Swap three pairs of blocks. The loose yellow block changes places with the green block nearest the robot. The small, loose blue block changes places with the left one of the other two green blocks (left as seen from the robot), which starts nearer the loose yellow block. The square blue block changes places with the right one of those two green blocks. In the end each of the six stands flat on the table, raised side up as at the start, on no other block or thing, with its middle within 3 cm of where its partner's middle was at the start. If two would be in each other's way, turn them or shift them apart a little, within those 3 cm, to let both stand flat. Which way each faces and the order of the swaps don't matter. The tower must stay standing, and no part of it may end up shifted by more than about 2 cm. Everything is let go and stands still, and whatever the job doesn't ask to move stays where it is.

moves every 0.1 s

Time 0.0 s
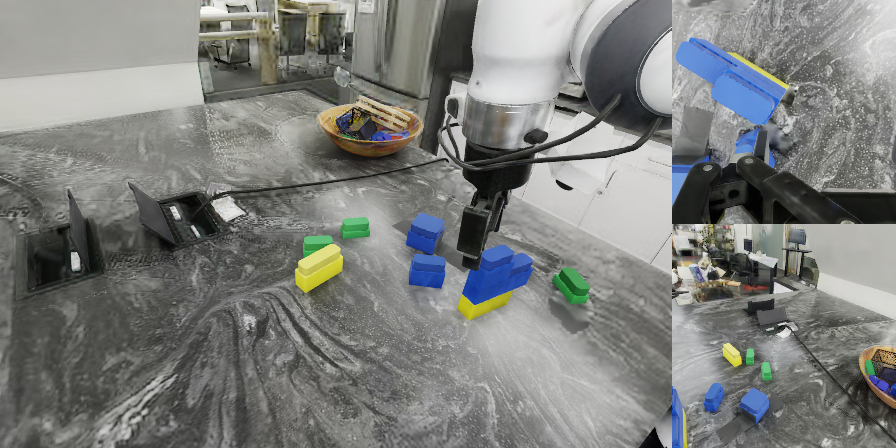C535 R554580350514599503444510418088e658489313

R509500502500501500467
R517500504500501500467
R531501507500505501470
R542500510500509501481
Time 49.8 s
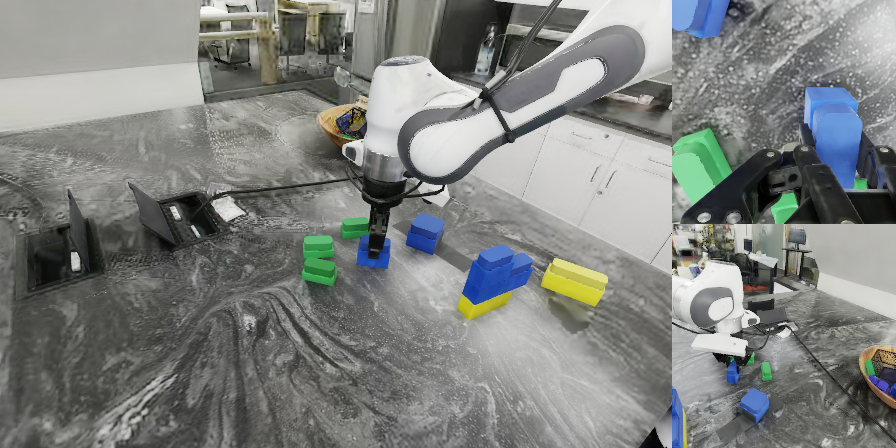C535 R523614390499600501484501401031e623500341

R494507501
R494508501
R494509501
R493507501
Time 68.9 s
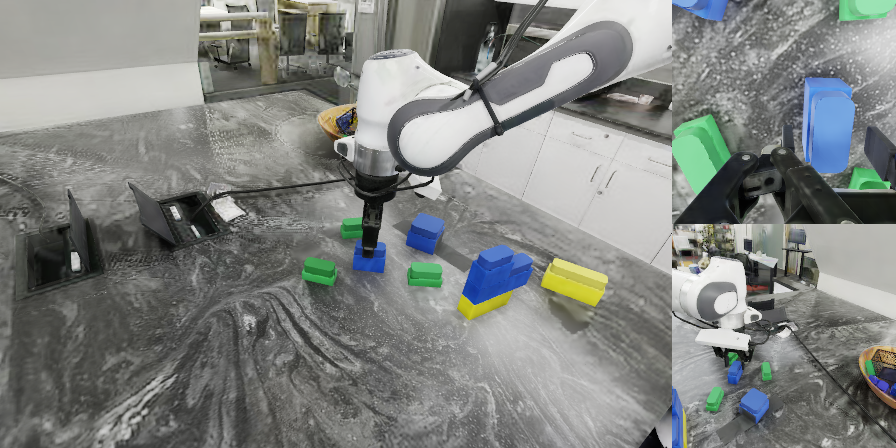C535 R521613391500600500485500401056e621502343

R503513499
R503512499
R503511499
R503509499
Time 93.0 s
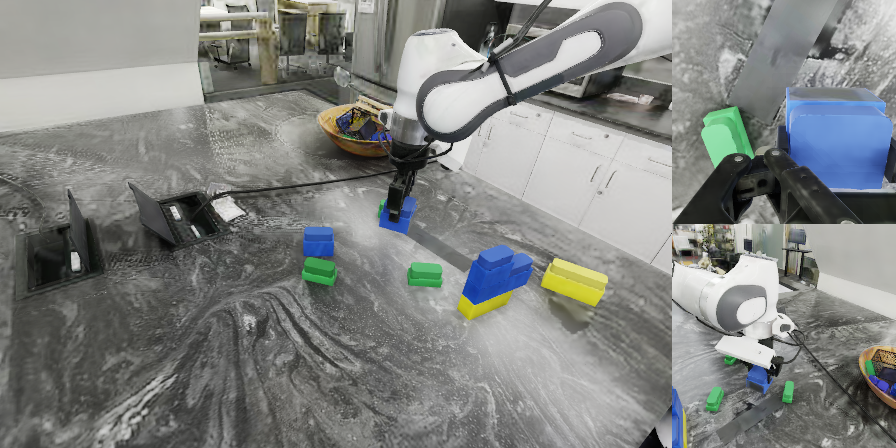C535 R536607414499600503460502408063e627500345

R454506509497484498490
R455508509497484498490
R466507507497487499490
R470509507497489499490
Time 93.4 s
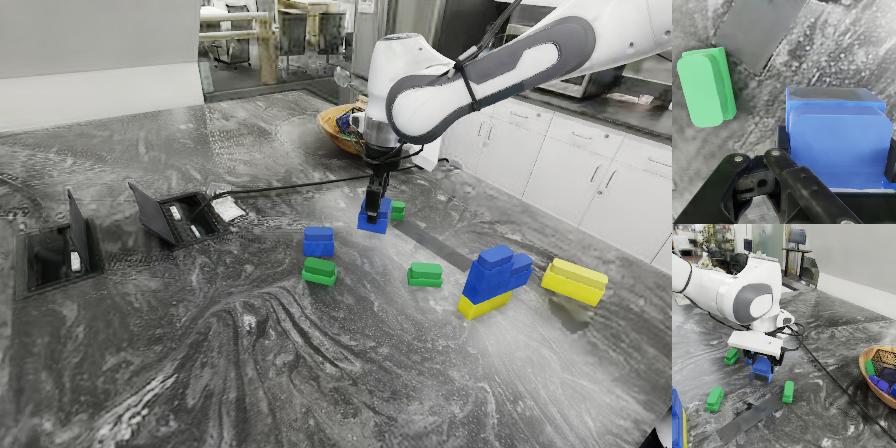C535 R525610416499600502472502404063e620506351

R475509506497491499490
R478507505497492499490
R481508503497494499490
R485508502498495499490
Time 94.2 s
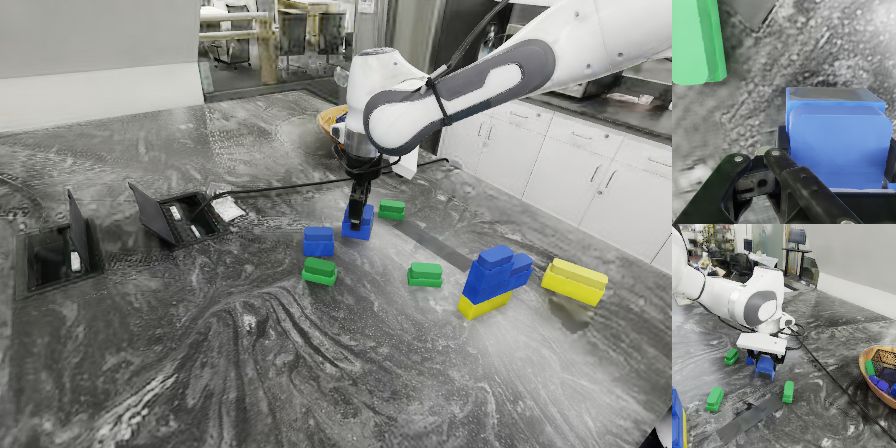C535 R517616418499600502477502403062e613512355

R496505500498497499490
R495507500498498499490
R495506500498498499490
R496504500498498500490
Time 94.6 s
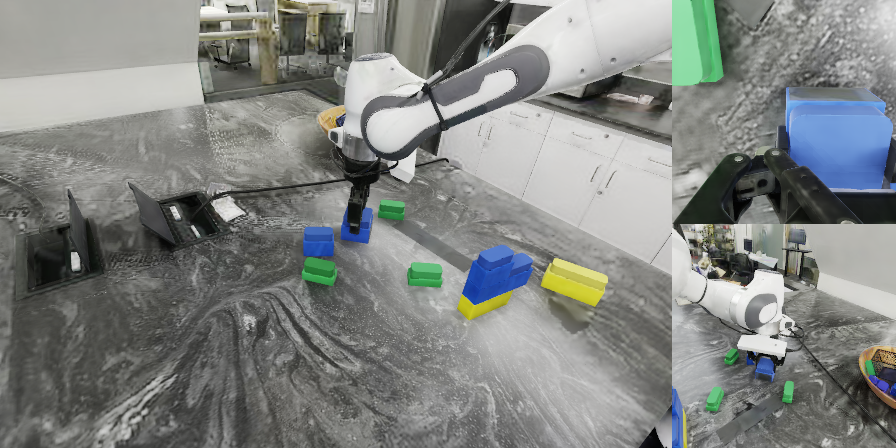C535 R516618418500600502478502403063e613513356

R496501500
R497500500
R497499500
R497499500
R497499500
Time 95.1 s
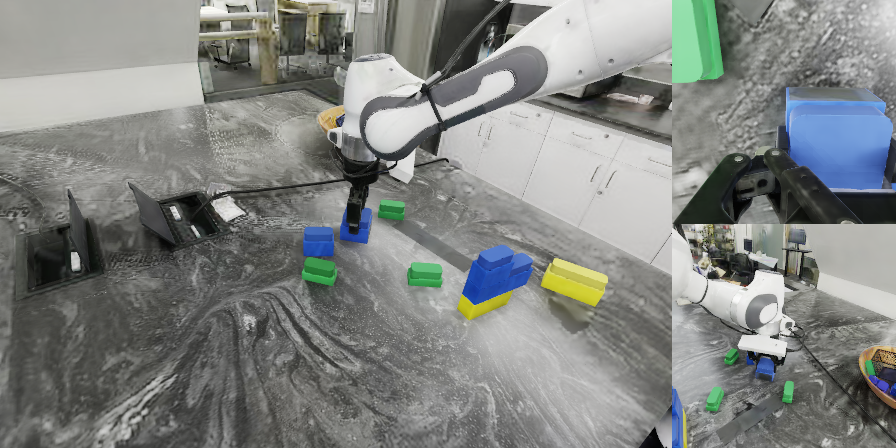C535 R516618418500600502478502402063e612514356

R498500499
hold
hold
hold
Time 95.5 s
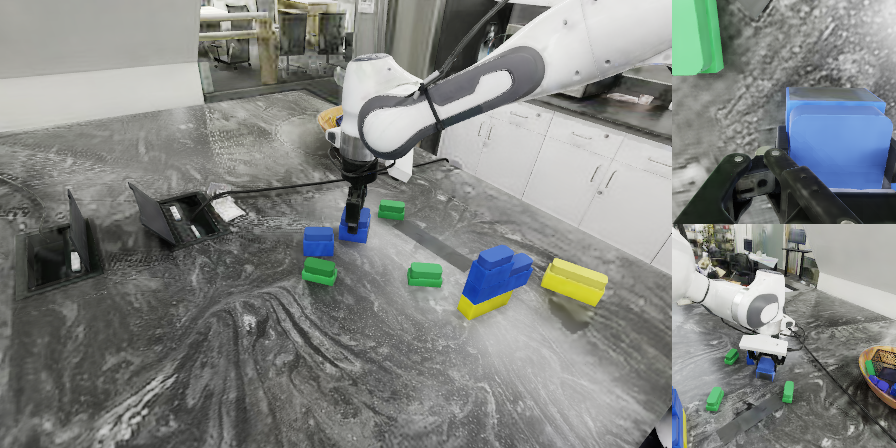C535 R515618418500600501479501402063e612514357

hold
hold
hold
hold
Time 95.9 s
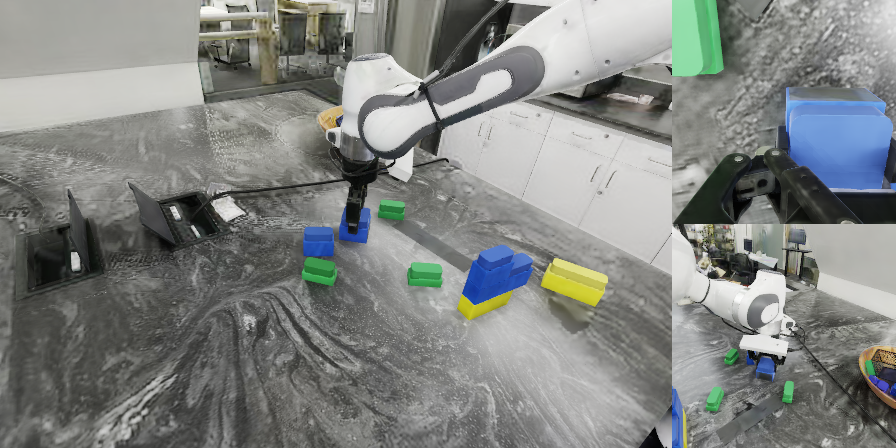C535 R515618418500600501479501402063e612514357

R500498499499500500521
R500497499499500500521
R501488499500500500521
R500480500500500500514
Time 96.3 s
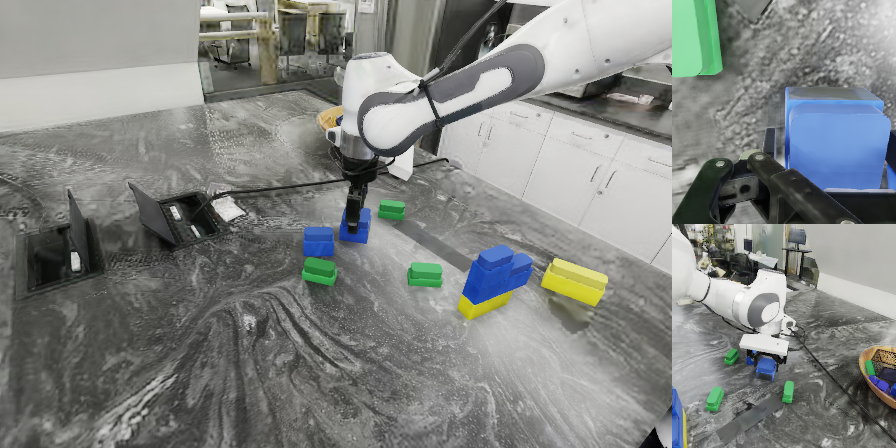C535 R515618418500600500479500402081e612514357

R505468501
R510457501
R521457506
R531460510501499500500
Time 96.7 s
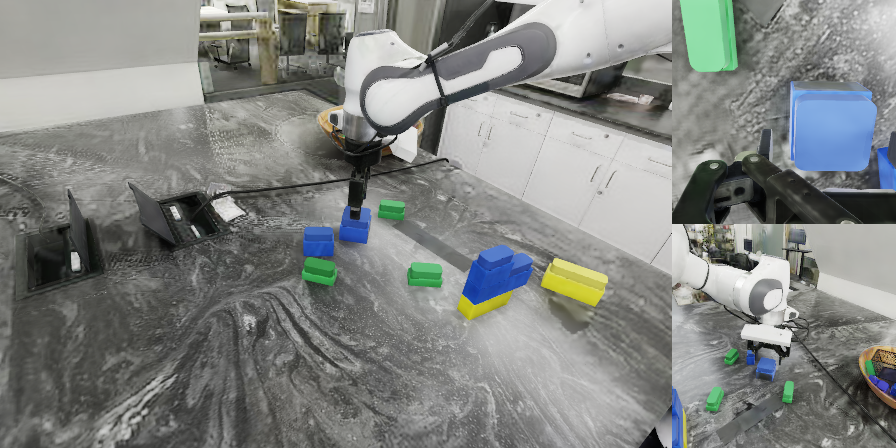C535 R517608420500600499480499402083e614512356

R537474517
R540486522501498500500
R541498525
R540505526
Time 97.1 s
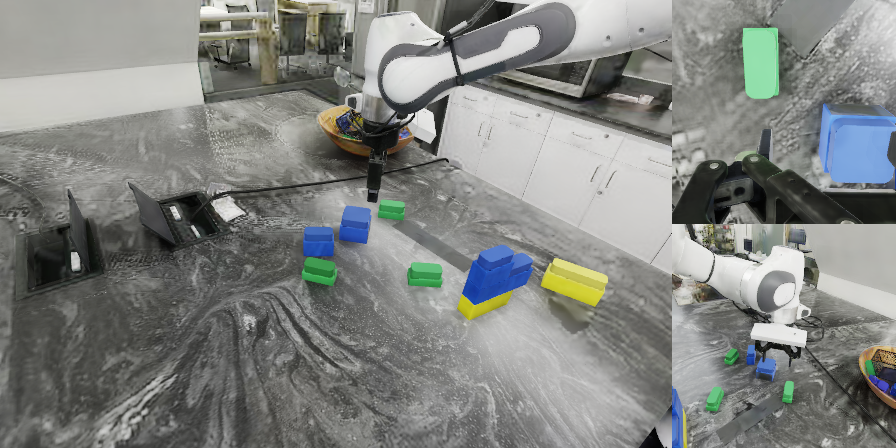C535 R527604428501600499481499402083e619509357

R529504518
R524507515501499501500
R519508513
R517509513
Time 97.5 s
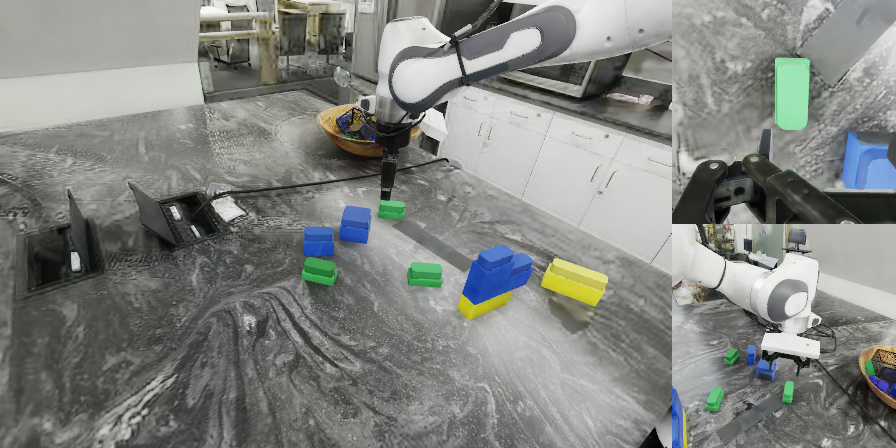C535 R534606433501600498483498402083e621509359

R515511513503499501500
R512511511503500501500
R509511509503500502500
R506509507503500502500
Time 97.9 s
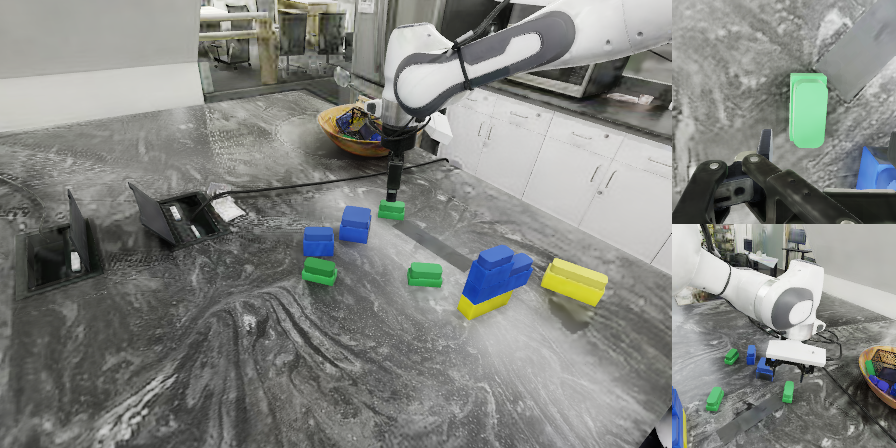C535 R537609436501600498483498401083e622509359

R505509506
R504509506
R504510506
R504511506
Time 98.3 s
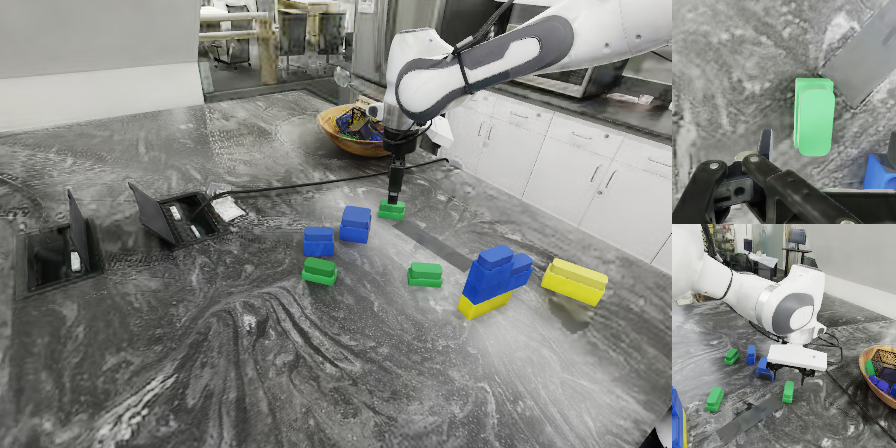C535 R538611437501600498483498401083e622510360

R503511506
R503508505
R502506504
R502503504
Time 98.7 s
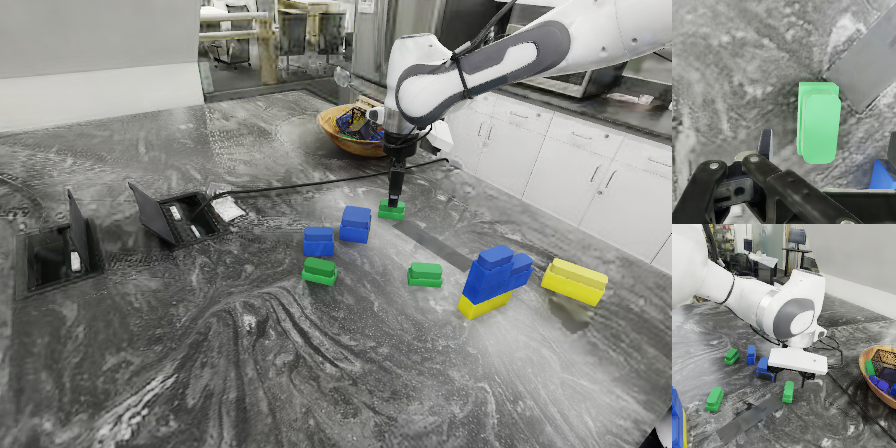C535 R539613437501600498483498401083e622510360

R501502504
R501502504
R501502504
R502501502
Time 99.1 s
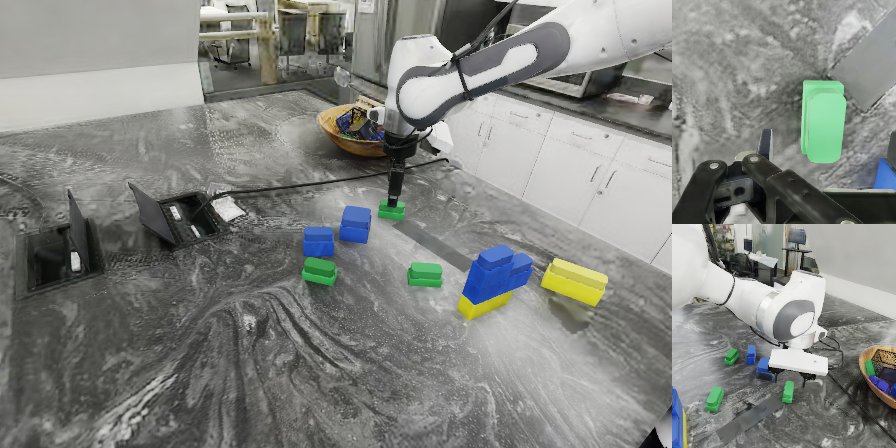C535 R538613438500600499483499401083e622510360

R502500500
R502499498
R501497497
R501496497
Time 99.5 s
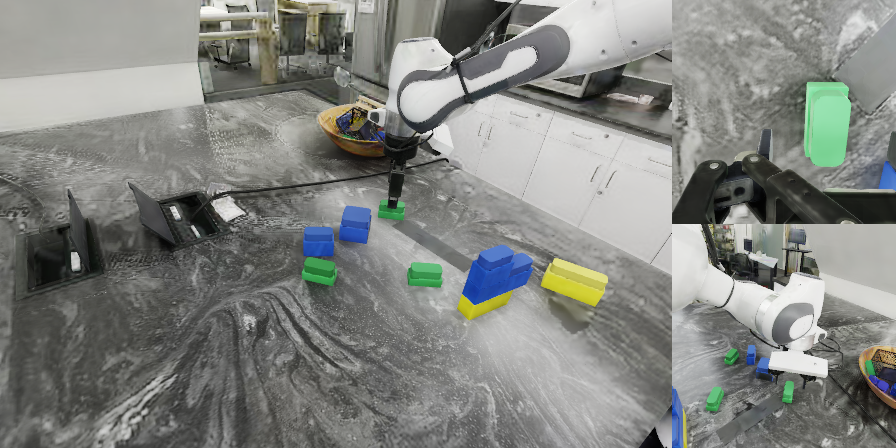C535 R539614439500600500483500401083e622510360

R501496498
R501497499
hold
hold
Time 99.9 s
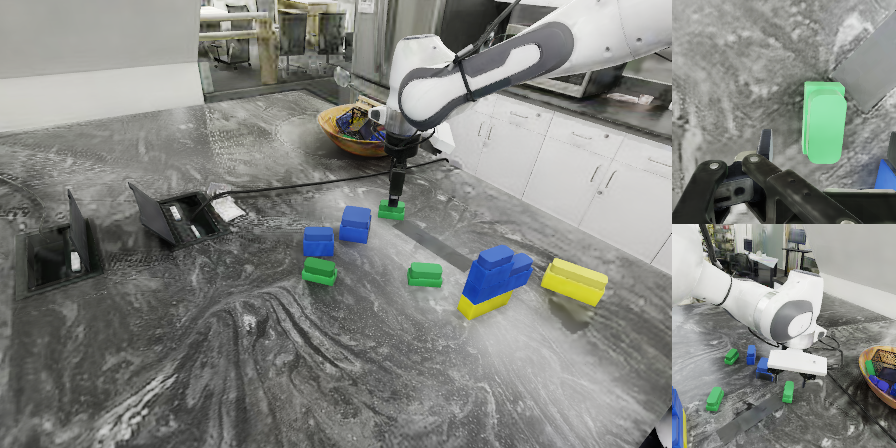C535 R539613438500600501483501401083e622509359

hold
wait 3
R499507500499500500473
R498512500499500500473
R498512501499500500475
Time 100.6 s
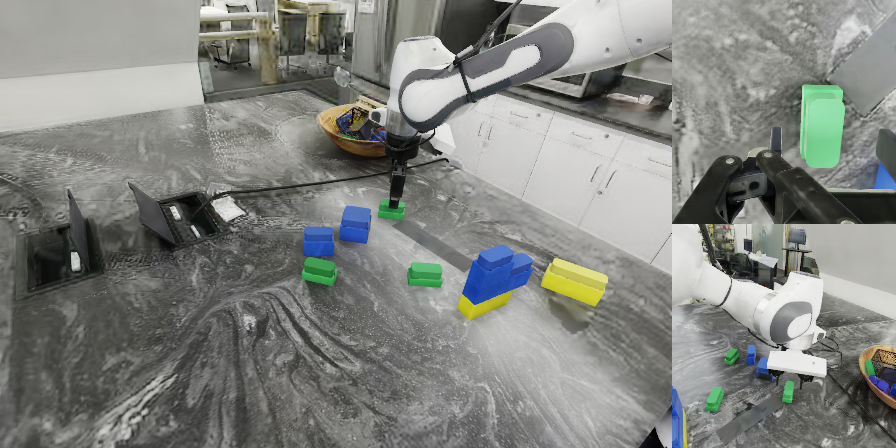C535 R539614438500600500483500401065e622509359

R497515502500500500486
R496516503
R496517504
R496516504
